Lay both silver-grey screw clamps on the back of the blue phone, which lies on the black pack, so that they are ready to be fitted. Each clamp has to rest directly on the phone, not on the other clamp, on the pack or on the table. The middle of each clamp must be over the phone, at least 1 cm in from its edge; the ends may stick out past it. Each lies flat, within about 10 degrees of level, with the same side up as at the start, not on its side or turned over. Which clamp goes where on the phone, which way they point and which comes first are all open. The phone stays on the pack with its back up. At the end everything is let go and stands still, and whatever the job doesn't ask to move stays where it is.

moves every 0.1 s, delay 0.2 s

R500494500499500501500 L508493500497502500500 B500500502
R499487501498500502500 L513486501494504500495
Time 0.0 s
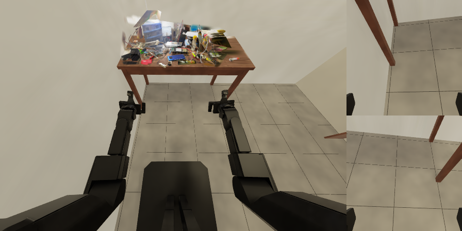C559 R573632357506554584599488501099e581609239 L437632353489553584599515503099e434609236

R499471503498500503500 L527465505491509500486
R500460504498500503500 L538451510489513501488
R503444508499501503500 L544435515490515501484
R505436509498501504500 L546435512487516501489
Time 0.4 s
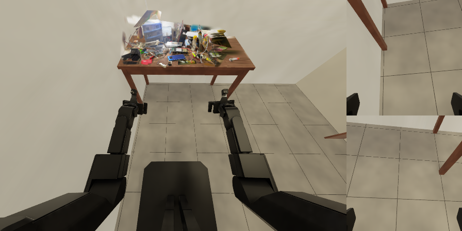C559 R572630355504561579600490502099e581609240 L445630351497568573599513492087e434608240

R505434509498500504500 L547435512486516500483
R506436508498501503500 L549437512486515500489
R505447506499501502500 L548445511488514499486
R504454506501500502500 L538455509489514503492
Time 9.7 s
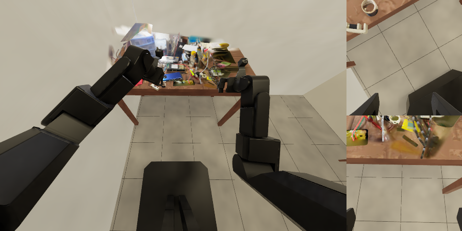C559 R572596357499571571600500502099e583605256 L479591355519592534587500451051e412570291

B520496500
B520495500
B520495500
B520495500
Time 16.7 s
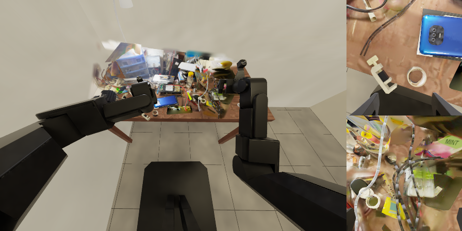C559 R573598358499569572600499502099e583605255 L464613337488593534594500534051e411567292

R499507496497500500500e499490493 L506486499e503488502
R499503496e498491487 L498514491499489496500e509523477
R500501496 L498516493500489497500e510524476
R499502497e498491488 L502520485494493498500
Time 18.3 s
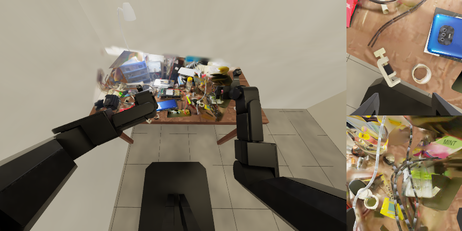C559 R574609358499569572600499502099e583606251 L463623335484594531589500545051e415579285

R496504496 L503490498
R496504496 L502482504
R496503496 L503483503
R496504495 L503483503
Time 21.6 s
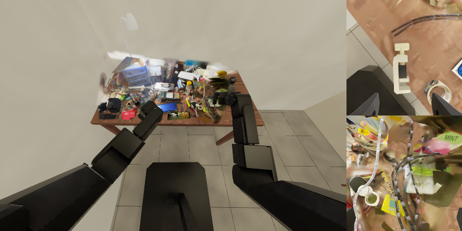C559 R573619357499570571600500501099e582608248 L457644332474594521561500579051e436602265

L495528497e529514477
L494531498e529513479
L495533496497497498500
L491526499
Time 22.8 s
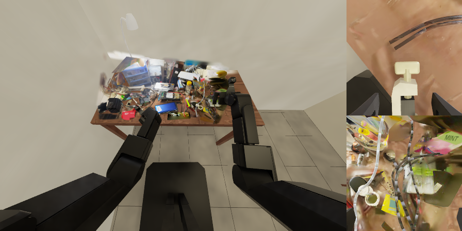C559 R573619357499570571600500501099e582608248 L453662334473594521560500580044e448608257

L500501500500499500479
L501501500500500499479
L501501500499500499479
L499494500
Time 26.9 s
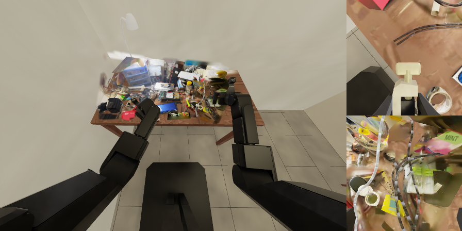C559 R573619357499570571600500501099e582608248 L454643334474595519562501579022e443606260

L556495547501528500490
L557507545500531503490
L560511544499532502490
L551518538499527502490
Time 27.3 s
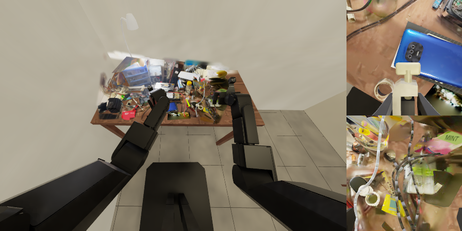C559 R573619357499570571600500501099e582608248 L473636349484594530584498554022e452603270

L540524534499523503490
L519536517497512503490e511481525
L503542506497503503490e507487516
L493535500498501505490
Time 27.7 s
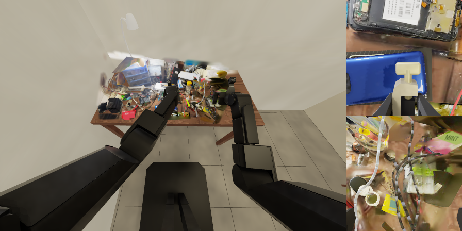C559 R573619357499570571600500501099e582608248 L496642366498593536599496515022e460595282

L496525499497500503490
L501512503
L501509505
L498504505
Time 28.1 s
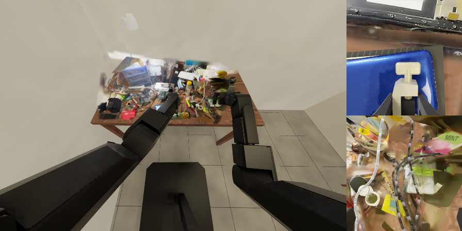C559 R573619357499570571600500501099e582608248 L497657366496594534599500512022e462593285

L497501504
L497501502499500501529
L497501502499500501529
L497500502499499501525
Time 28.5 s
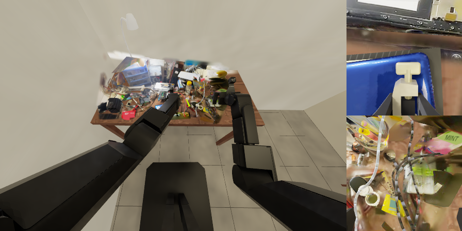C559 R573619357499570571600500501099e582608248 L498658367497594535599499511023e464592286

L498498503500499500507
L499498504
L499498504
L498498503
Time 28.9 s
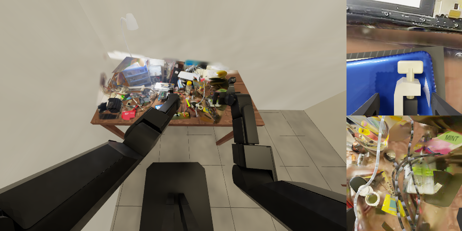C559 R573619357499570571600500501099e582608248 L497659366496594534599500512050e464592286

L498487503
L498476503
L498453508503501500500e480497505
L493442506503501501500e473495507
L467442509504504502500
L452445510503505501500
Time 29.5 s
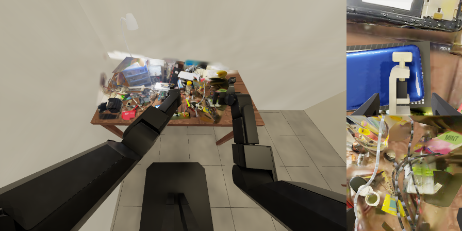C559 R573619357499570571600500501099e582608248 L499649365497595530599499513050e460591287

L429462510501505502500
L422476509500506502500
L419481508499505501500
L418481508499504501500
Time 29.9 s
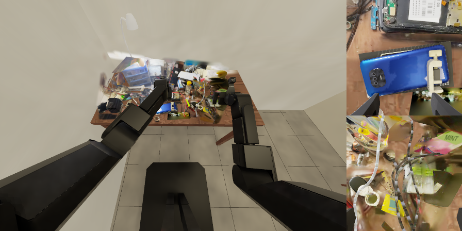C559 R573619357499570571600500501099e582608248 L484634365499596528600499506050e444591286

L416481508499503502500
L417481508499503502500
L417480509499504502500
L415481508498503502500e450463497
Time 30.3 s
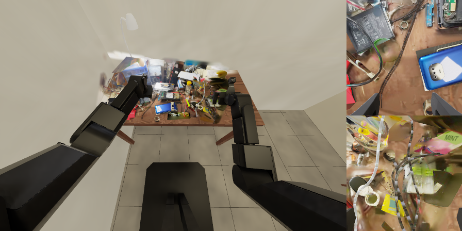C559 R573619357499570571600500501099e582608248 L452630364502597523600499495050e420585282

L411489507497501502500e455461499
L406494506496502505500
L433516505496500503500
L454533507497498502500
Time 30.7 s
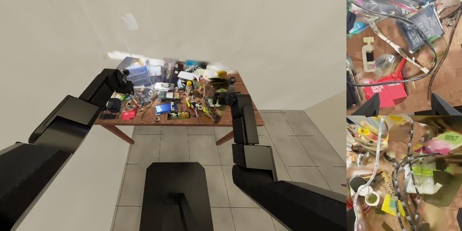C559 R573619357499570571600500501099e582608248 L424625366505598521599498485050e404574280

L478535503496499501500
L490527502496497501500
L498511504
L498501504
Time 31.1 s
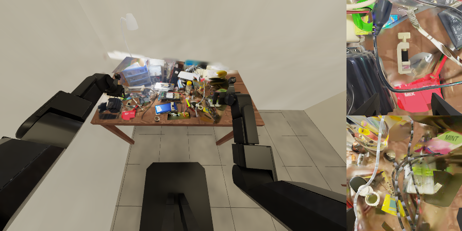C559 R573619357499570571600500501099e582608248 L409635368504598518599499485050e401569282

L496496504
L496496504
L496496504
L496496504
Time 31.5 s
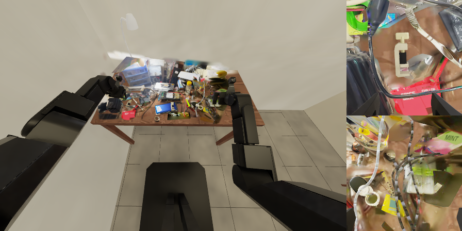C559 R573619357499570571600500501099e582608248 L409637368504598517599498486050e403569284

L496497503
L496496503
L497497503
L497498502
L497498502
L498498502
L498498502
L498498502
L498498502
L499499501
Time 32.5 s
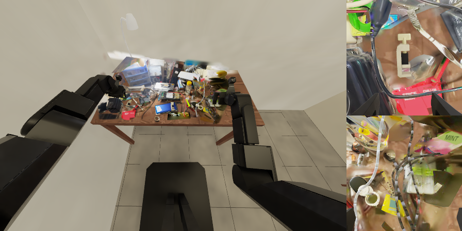C559 R573619357499570571600500501099e582608248 L409637369504598517599499486050e403569284

hold
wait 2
L500503503498500501500
L501507506497500501500
L503513511494499501491
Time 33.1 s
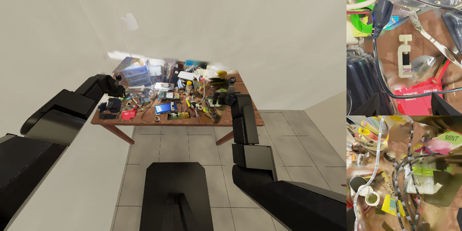C559 R573619357499570571600500501099e582608248 L408637369503598517599500486050e404568286

L503520513491498501491
L501510510491497500491
L497507500493496500500
Re501507505 L491508494496496501500e500506502
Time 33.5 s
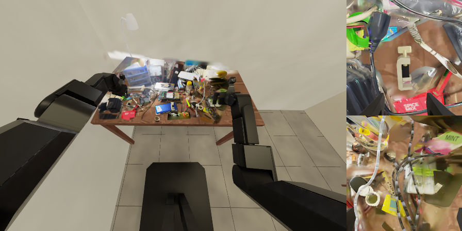C559 R573619357499570571600500501099e582608248 L411640375502599512599500484040e412562296

Re501508502 L492521490497498501500e507505505
Re501510507 L496514498500500500500e508502508
R500498503 L494513493495497501500
R500497503e502512507 L500509501
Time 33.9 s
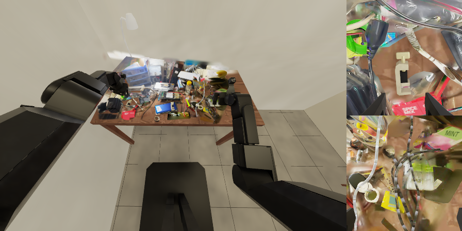C559 R573620356499572569600500501099e582608248 L410641376501600509599500486037e418556303

R500494504503500499500 L502510502
R500494504503499499500 L503512503e500513500
R500496503 L500515499e503509502
R500495503 L497507498498498500500
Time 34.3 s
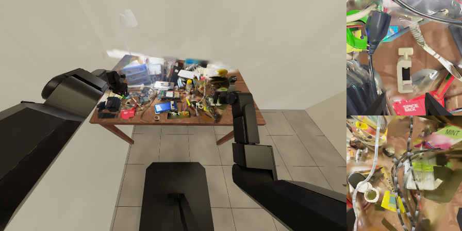C559 R573617356499572569600500501099e582607248 L410639376500600506599501486037e420554305

R499494503 L500504501
R500492503e501509507 L504504504
R500491504503500500500 L503509502e498513499
R501493504503500500500 L502513501
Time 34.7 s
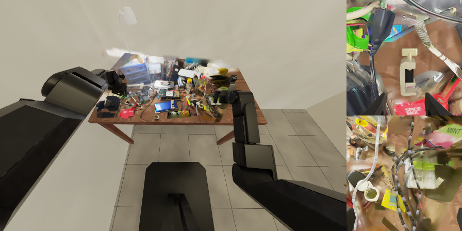C559 R573616356499573569600500501099e582607249 L408639375500600505599501488037e420553306

R502495503503500500500 L502513500
R502495503503500500500 L501512500
R502494503 L501511500
R502493503503500499500 L501509500
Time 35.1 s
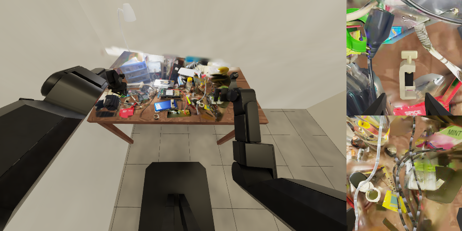C559 R572613356499573569600500502099e582607250 L409638376499600505599501488037e420552306

R502492503503500500500 L501510500
R503492502 L502510500
R502491503503500500500 L501510500
R503493503503501499500 L501510500
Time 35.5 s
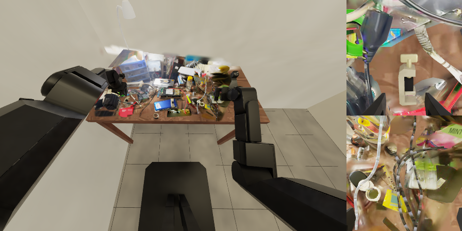C559 R572611356498573569600500502099e582607251 L409638376500600505599501488037e420552306

R503494502503501499500 L501508500
R503493502 L501507501
R503492502 L501504501
R503491503503500500500 L502505501
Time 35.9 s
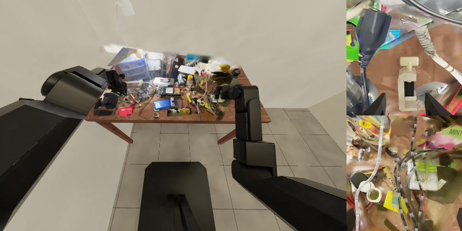C559 R572608356498573569600500502099e582607252 L409638376500600505599501488037e420552306

R503493502 L502505501
R503492502 L503506500
R503491503503500499500 L502506501
R503493502503500499500 L502506500
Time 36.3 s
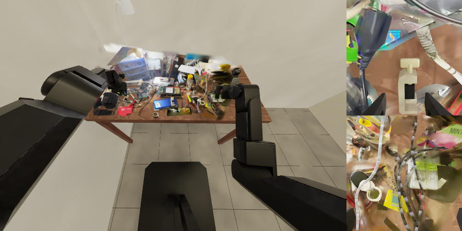C559 R572607356498573569600500502099e582606252 L409638376500600505599501488037e421552306

R504492502 L502504500
R504492501 L502503499
R504491502 L502502500
R504491502 L502501500
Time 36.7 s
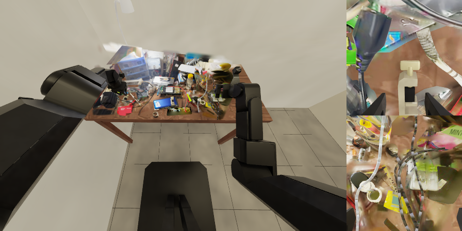C559 R572606356498572569600500502099e582606253 L409638376500600506599501488037e421552306

R504491502 L502500500
R504491502
R504491502 L502500500
R504490502
R504491502
R504493502
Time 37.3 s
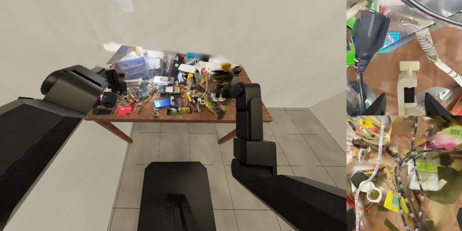C559 R572605356498572569600500502099e582606253 L409638376500600505599500488037e421551306

R504494501
R504495501
R504495501
R504495501
R504495501
R504495501
R504495501
R503496500
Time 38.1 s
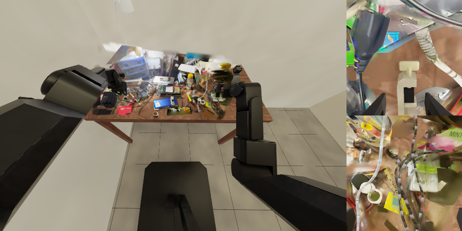C559 R572604357498572570600500502099e582606253 L409638376500600505599500488037e421551306

R502499500
hold
hold
hold
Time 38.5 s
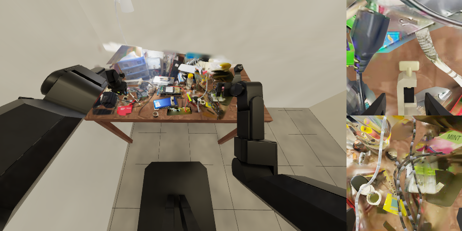C559 R572603357499571571600499502099e582606253 L409638376500600505599500488037e421551306

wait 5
L501505500
L501506500
L501508500
L501507500
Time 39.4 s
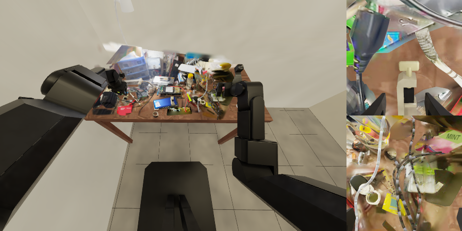C559 R573603357499571570600500502099e583606253 L409638376500600505599500488037e421552306

R500498502 L500509499
L500509499
R500498501 L500510499
L500508500
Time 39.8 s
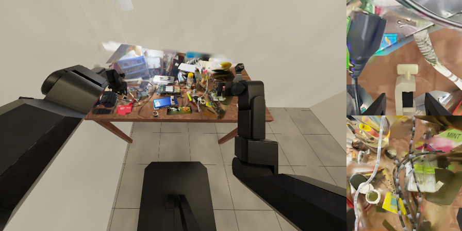C559 R573602357499571570600499502099e583606254 L409638376500600505599500488037e421552307

L500507499499501499500
R500499502 L500507499
R500500502 L498507501
L498508500
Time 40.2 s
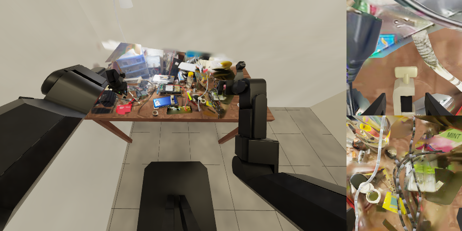C559 R572599356499571570600499502099e583605255 L410637376501600505599500486037e421551307

L498506500
R500498501 L498505499
R500497501 L499505499
R500498501 L499507499
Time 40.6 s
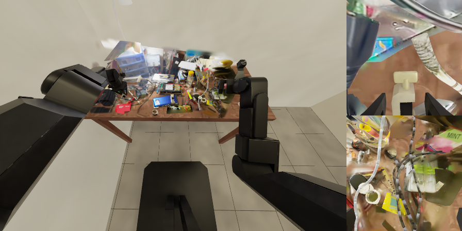C559 R572598357499571570600499502099e583605256 L410637376501600505599500486037e421551307

L499507499
L498508499
L499505499
L498504499
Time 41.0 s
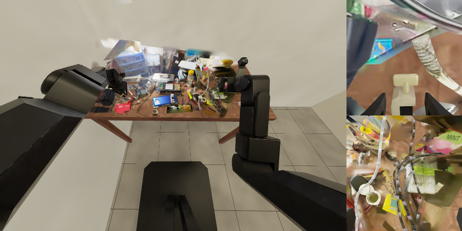C559 R572596357499571570600499502099e583605257 L410637376501600505599500486037e421551307

L498502500
hold
hold
hold
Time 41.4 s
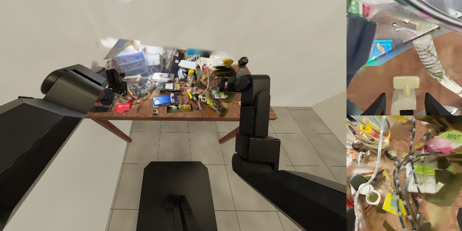C559 R572595357499571571600499502099e583605257 L410637376501600505599500486037e421551307

hold
L498501500500500500463
L498500500500499500463
L498499500500499500478
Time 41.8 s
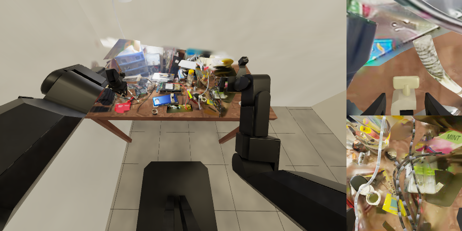C559 R572595357499571571600499502099e583605257 L410637376501600505599500486030e421551307

L498496500500500500479
L498493500501500500479
L498490500501499500479
R500503498 L498488499
R500506496497500500500 L498488498
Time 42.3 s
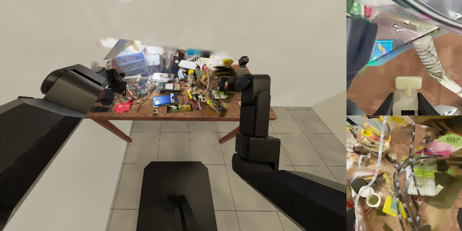C559 R572595357499570572600499502099e583605257 L410637376501600505599500487022e421551307

R500508496496501500500 L498473498
R501508496496501500500 L498459498
R499508498 L498447496497497501490e442535453
R499510494494500501500e499500499 L496446494497499502490e421556437
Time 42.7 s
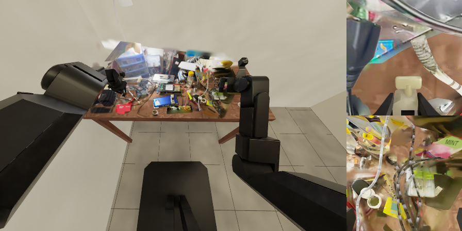C559 R572596358499568574600500502099e583605256 L410635377502600507599499486022e422549308

R499500498e500501502 L497451496503502499490e420559436
R496501502 L495446493504502500490e434542447
R497506499 L502449497505503499490e450528459
R497507499 L506461497505504500490e466519471
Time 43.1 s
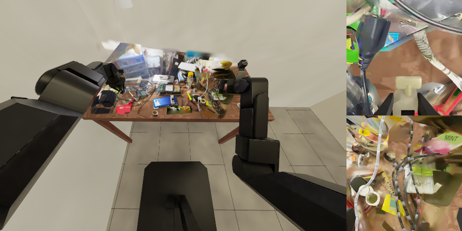C559 R573598357499571571600500501099e583605255 L409631377500600500599500489022e419551306

R497507499 L505478498505504500490
R497507499 L503494499503503500490
R497507499 L500503497
R497507499 L499505496
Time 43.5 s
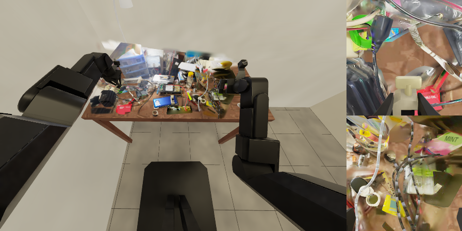C559 R573598357499570571600500501099e583605255 L410617377500600505599500487022e407556296

R497506499 L499505496
R498505499 L499504496
R498505499 L499504496
R499505499 L497503497
R499505499 L497502498
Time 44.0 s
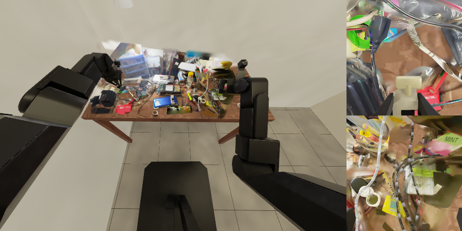C559 R573598357499570571600500502099e583605255 L410617377500600505599500487022e407557296

R500505499 L497502498
R500505499 L497501498
R500505498 L497502498
R499505498 L497502498
R499505499 L497502498
R499504499 L497502498
R500504499 L497501498
R500504499 L497502498
R500504499 L498501498
R499504499 L499501499
R499504499
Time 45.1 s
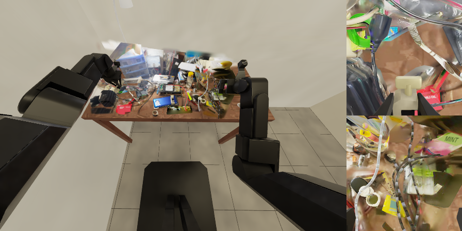C559 R573598357499570571600500502099e583605255 L410618376500600505599500487022e407557296

R500504499 L499502499
R500504499 L498502499
R500504499 L498501499
R499504499 L509502497500498500490
R500504499 L520502495
R500504499 L543503492500499500490
R500503499 L559502491500497499490
